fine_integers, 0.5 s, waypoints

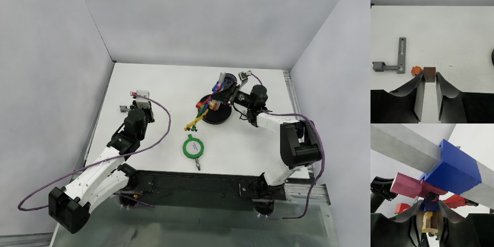R 375 -64 214, 46 89 -4, 45 -27 -85, 20. L 293 235 222, 98 1 -22, 1 -100 1, 15. Camera -159 42 930, 47 3 -88, 6 -100 0
37549,-6433,21356,-16629,-640,-7872,1966,29297,23528,22222,24551,150,19595,1540

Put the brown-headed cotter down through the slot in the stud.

38007,-5732,21356,-16828,788,-9251,0,29290,23531,22207,24580,138,19572,0
